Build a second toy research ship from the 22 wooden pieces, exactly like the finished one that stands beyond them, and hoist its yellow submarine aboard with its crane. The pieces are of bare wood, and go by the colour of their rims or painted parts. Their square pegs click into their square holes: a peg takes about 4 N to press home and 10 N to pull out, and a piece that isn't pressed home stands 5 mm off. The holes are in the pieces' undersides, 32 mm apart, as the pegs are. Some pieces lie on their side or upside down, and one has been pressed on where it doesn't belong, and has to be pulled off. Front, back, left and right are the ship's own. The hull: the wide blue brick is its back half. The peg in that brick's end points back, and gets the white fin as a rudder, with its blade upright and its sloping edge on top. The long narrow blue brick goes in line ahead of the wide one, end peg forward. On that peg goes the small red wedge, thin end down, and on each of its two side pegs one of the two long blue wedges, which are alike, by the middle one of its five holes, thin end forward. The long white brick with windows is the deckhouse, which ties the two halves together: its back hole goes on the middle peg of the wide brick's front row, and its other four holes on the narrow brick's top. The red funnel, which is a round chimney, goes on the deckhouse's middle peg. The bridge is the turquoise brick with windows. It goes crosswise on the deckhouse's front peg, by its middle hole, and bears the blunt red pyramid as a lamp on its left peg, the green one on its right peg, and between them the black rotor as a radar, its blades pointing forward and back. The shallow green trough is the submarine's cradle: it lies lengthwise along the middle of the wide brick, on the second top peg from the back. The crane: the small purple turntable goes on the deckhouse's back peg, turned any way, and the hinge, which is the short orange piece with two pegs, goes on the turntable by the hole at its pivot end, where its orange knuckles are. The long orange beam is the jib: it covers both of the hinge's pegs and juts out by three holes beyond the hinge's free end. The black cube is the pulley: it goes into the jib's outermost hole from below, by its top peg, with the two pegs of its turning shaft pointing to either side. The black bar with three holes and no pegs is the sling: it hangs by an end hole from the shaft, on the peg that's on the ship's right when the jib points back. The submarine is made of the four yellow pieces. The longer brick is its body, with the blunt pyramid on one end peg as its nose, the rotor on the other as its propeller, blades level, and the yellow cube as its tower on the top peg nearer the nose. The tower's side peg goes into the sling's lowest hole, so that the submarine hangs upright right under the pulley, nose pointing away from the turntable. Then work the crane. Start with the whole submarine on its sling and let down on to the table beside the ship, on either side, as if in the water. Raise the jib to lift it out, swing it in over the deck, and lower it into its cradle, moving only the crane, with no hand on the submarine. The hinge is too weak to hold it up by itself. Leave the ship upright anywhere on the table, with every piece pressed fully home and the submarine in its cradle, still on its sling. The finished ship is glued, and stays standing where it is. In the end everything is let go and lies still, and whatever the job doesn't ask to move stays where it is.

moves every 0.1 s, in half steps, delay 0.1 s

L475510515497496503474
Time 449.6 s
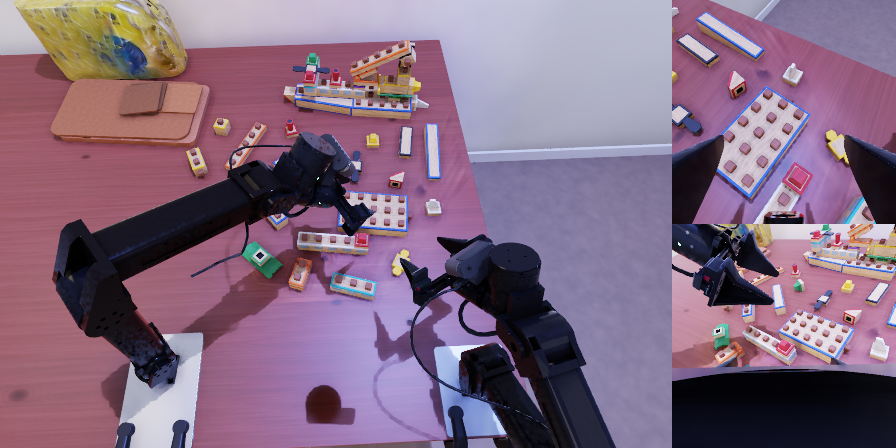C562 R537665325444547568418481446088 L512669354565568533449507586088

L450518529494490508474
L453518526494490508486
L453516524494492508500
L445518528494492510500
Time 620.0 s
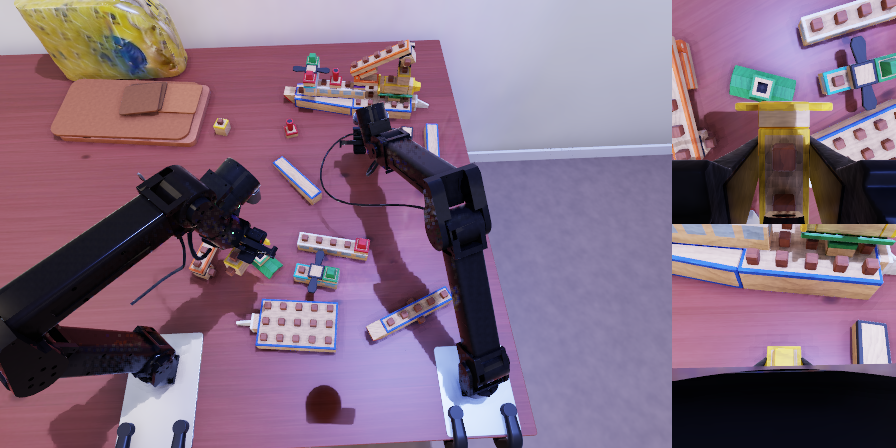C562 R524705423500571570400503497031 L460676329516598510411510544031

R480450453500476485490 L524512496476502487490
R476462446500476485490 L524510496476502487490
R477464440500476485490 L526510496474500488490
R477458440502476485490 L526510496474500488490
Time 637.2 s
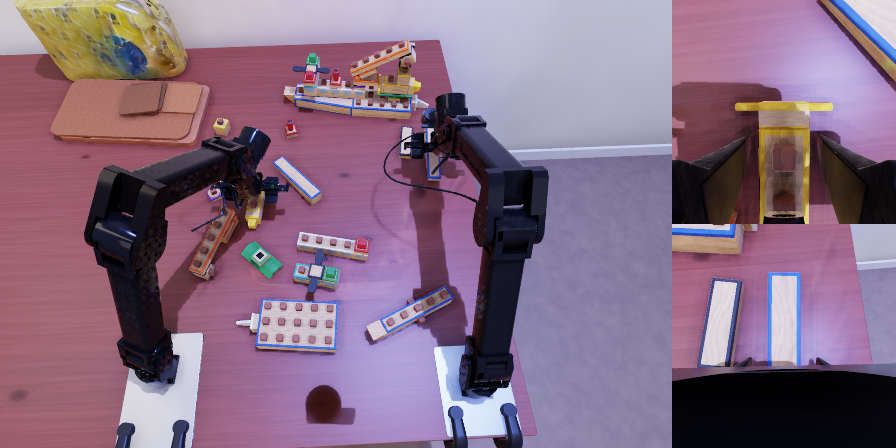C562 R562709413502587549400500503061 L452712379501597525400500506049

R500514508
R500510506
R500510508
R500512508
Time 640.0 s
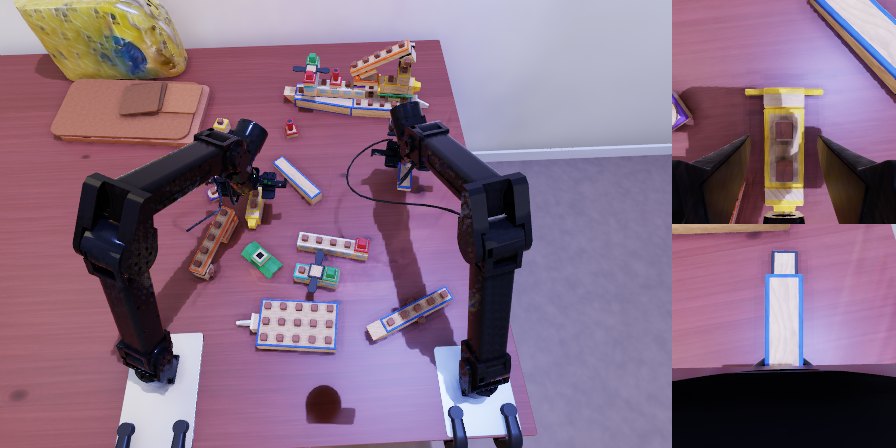C562 R543704401508587548401500515031 L452704377501597525400500506049

R441494461502514500490
R459494475502510501490
R466496473502512501490
R465496468502516500490
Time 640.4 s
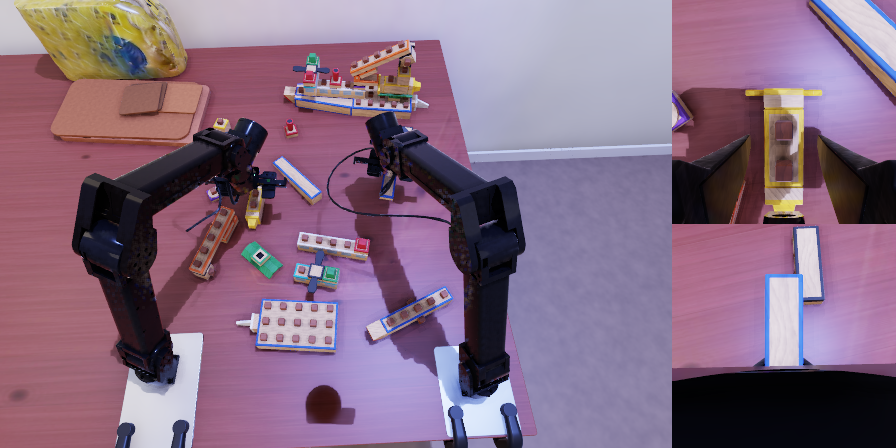C562 R533704395510587548402500521031 L452703377501597525400500506049

R444496458502514500490
R462496471502510500490
R476506479502512500490
R483512484501514498490
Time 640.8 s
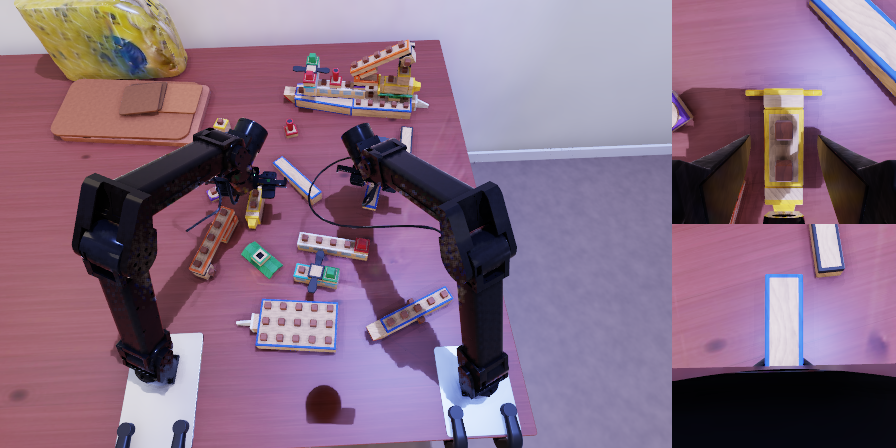C562 R524704389512587548403500526031 L452703377501597525400500506049

R477516481501512498490
R482516484500508498490
R496518493502506500490
R506520500501506498490
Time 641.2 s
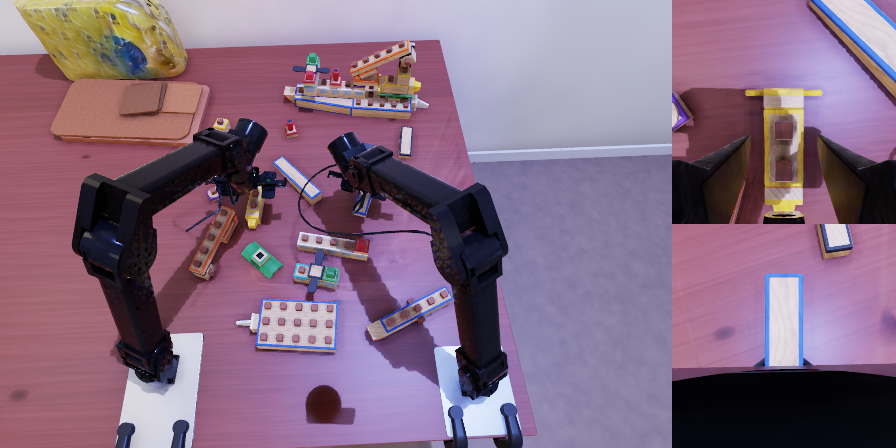C562 R520707385514587547404500529031 L452703377501597525400500506049

R505518503
R503510505
R503510505
R505514505
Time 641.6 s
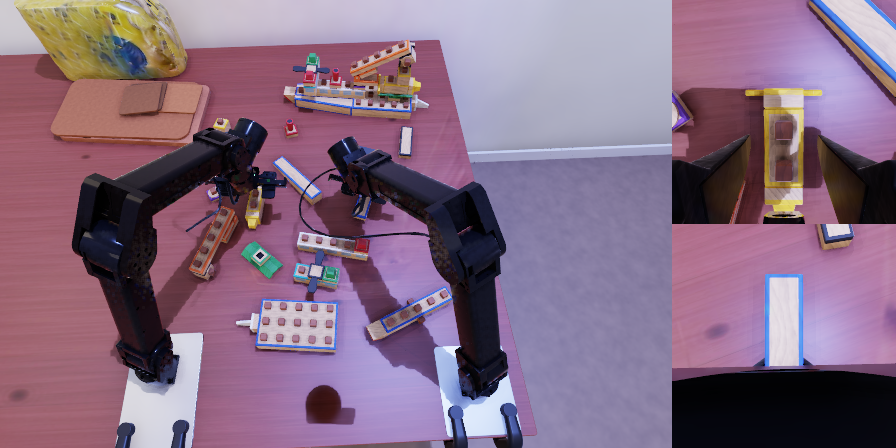C562 R520710385515587547405500530031 L452703377501597525400500506049

R505518503
R503516503
R503508503
R503504503
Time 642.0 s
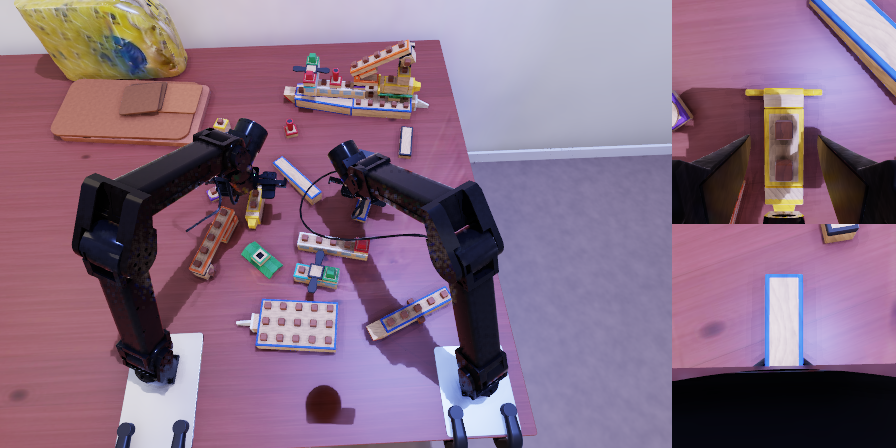C562 R520713385515587547405500530031 L452703377501597525400500506049

R505502503
R505502503
R505502503
R503500503
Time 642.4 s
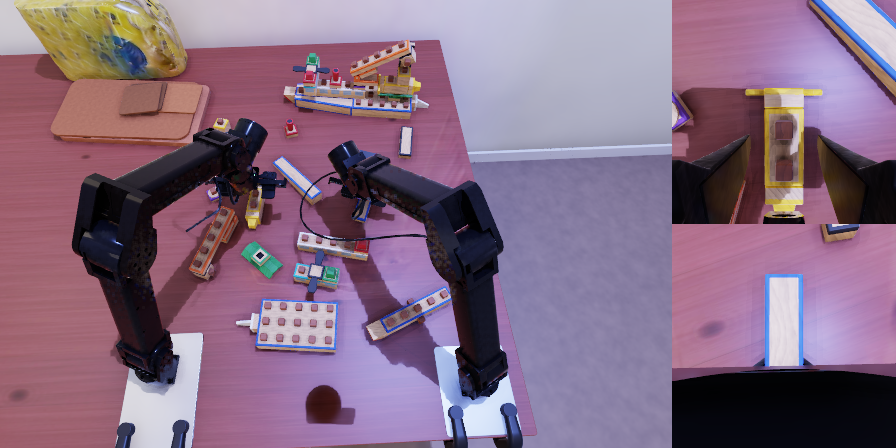C562 R520713385515587547405500531031 L452703377501597525400500506049

hold
hold
hold
hold
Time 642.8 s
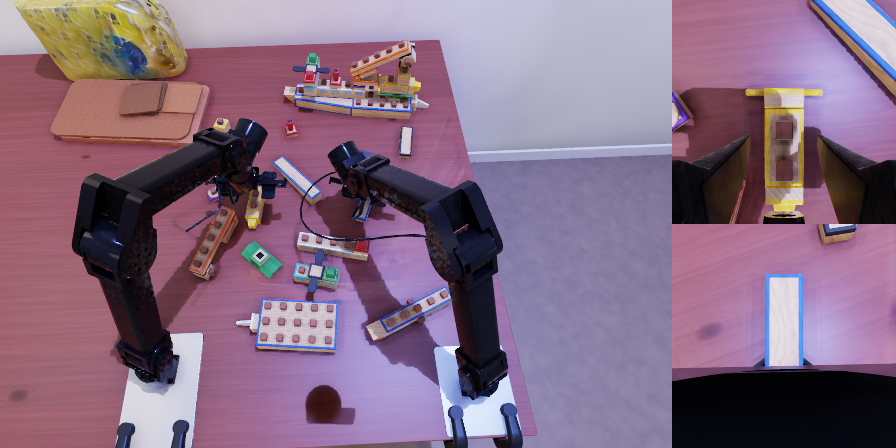C562 R520713385516587547405500531031 L452703377501597525400500506049

R500500502500500500518
R500500500500500500518
R500500500500500500515
hold
hold
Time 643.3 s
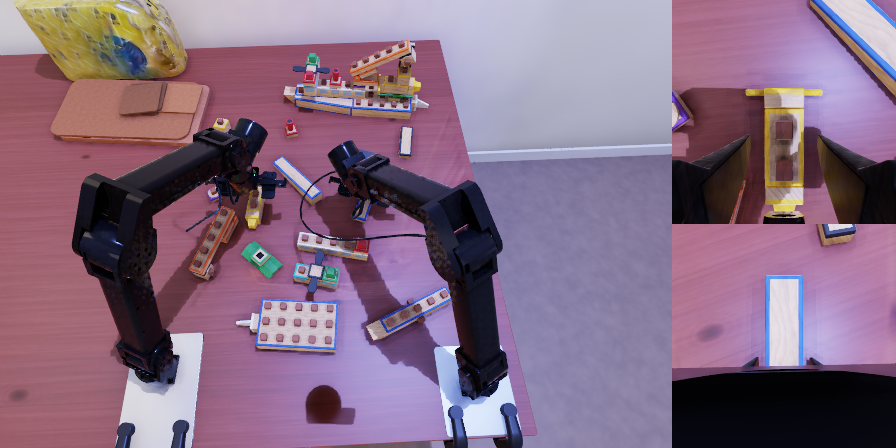C562 R520713386516587547405501531048 L452703377501597525400500506049

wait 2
R497478486
R491456473498498500500
R489444466496490499500
R489446466495484497500
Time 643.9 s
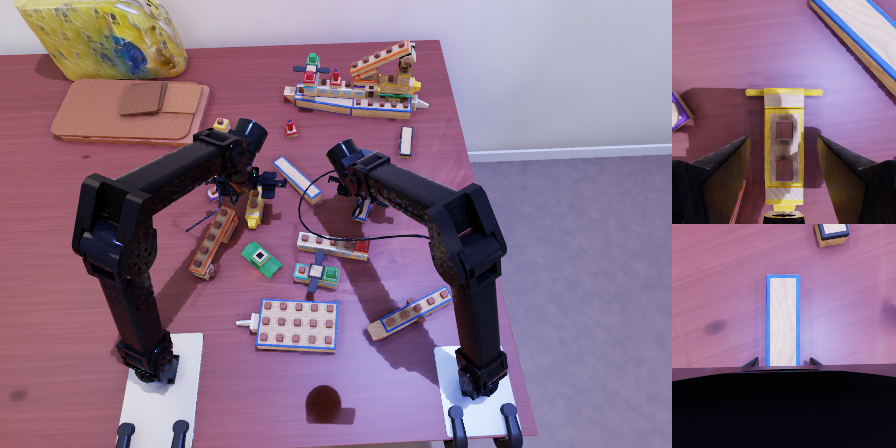C562 R519706382515587547404501530048 L452703377501597525400500506049

R492462469490472494500
R495472472486464493500
R495482472486460493500
R497482472486458493500
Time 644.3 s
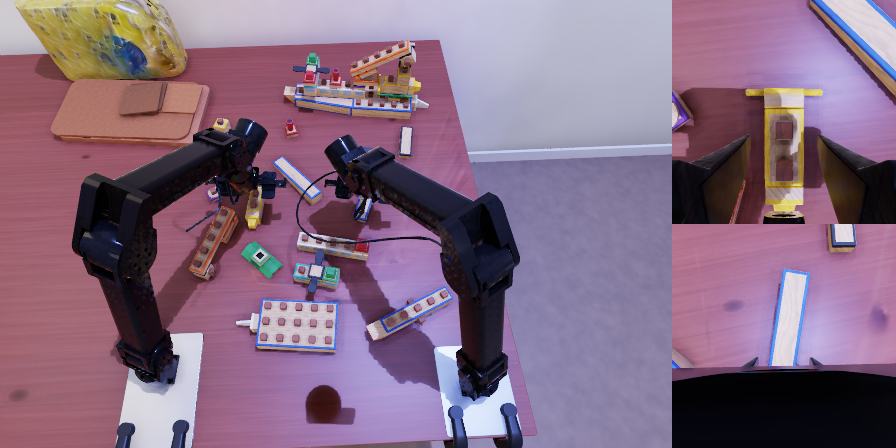C562 R518700377510589544401506511048 L452703377501597525400500506049

R497484470486458493513
R496488468486458493513
R496492466486456493506
R495490464486456493500
